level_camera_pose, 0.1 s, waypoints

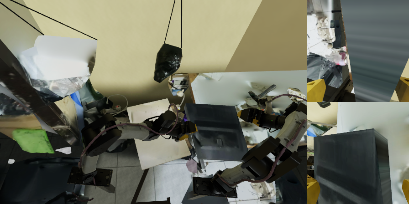R 449 688 377, -52 66 54, 81 57 8, 94. L 207 793 337, 93 38 0, 38 -93 2, 77. Camera 916, 2 83 55, 100 -2 0
R612672344448566554581557508094 L552698334593538500538407502077

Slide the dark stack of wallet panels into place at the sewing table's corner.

R615666349461571558591538516094 L543694323585550514552419475078
